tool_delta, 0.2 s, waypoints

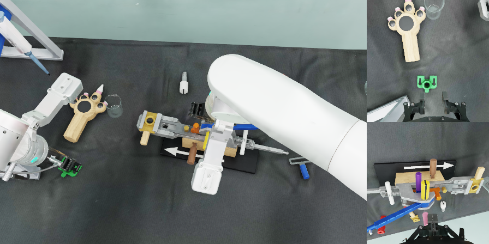R 51 794 404, -10 95 30, -98 -15 16, 0. L -246 868 350, 12 96 27, 88 2 -47, 29. Camera 955, 0 89 45, 100 0 0

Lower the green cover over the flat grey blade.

R500500500500500500500 L492493506500499501501
